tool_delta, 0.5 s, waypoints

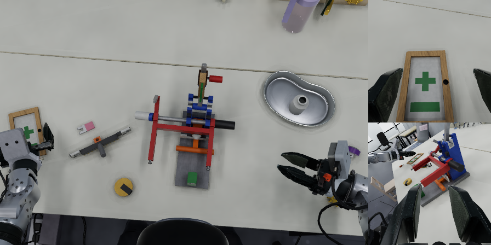R 200 783 155, -90 11 42, 41 46 78, 31. L -355 873 245, -22 44 87, 97 2 24, 81. Camera 925, 0 96 29, 100 0 0

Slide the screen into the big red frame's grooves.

R500500500500500500501 L479483518502495496501
